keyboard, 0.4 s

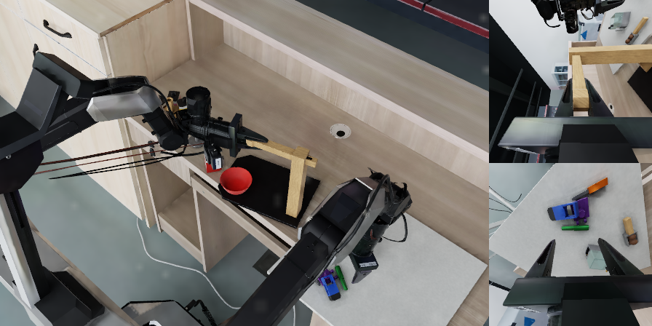R 237 998 564, -15 99 -4, -23 0 97, 74. L 44 852 806, 93 0 -36, 1 100 1, 18. Camera 1073, 0 75 66, 100 0 0

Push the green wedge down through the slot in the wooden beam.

R> a4 f29 s2 L> s1 x18
